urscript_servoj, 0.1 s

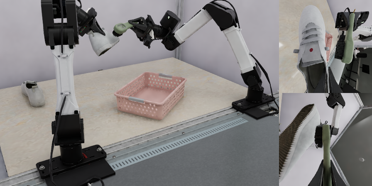R joints 34 119 77 76 -55 -95, 354 3 329, -5 95 32, -52 -29 80, 14. L joints -21 110 124 -86 48 1, 321 144 310, -8 -76 -64, -45 -55 70, 6. Camera -721 591 555, 79 -46 -40, -51 -86 0
servoj([0.5951, 2.0835, 1.3502, 1.3250, -0.9522, -1.6503]) # right
rq_move(217) # right
servoj([-0.3655, 1.9218, 2.1586, -1.5062, 0.8304, 0.0109]) # left
rq_move(239) # left

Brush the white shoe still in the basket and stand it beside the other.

servoj([0.6101, 2.0512, 1.3282, 1.3080, -0.9188, -1.6649]) # right
rq_move(255) # right
servoj([-0.3634, 1.9093, 2.1536, -1.5010, 0.8436, 0.0166]) # left
rq_move(255) # left
